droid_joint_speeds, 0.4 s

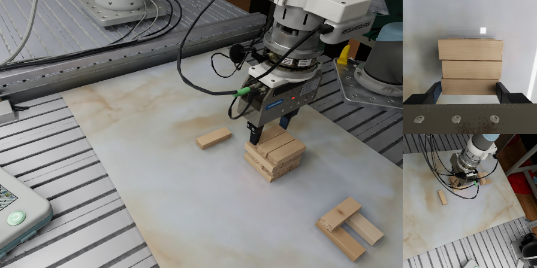R joints -11 -90 113 -113 -90 -101, 465 26 61, 0 0 -100, 100 2 0, 74. Camera 836 300 443, -46 -59 -67, -82 57 6

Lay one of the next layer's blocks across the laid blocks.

[-0.01, -0.06, -0.12, 0.18, 0.00, -0.01, 0.38]
